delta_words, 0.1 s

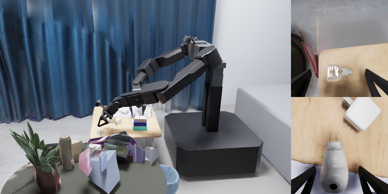R -58 794 1805, 3 99 -17, -99 0 -17, 74. L -286 738 1561, -65 76 -1, 0 1 100, 96. Camera 824, 0 34 94, 100 0 0

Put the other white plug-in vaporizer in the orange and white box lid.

R right 0 close 39 L away 1 tipaway 0 close 40
